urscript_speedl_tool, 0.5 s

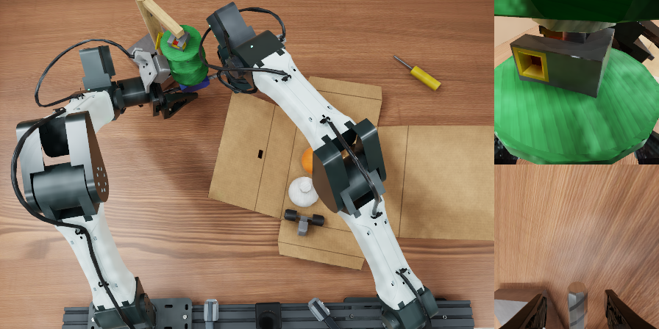R -64 816 501, -19 87 46, 31 50 -81, 41. L -167 795 458, 91 25 34, 35 -1 -94, 66. Camera 890, -4 95 32, 100 5 0

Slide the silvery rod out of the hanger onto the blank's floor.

speedl(in_tool([0.000, 0.000, 0.000, 0.00, 0.00, 0.00]), a=5) # right
rq_move(148) # right
speedl(in_tool([-0.001, 0.000, 0.000, 0.00, 0.01, 0.00]), a=5) # left
rq_move(114) # left
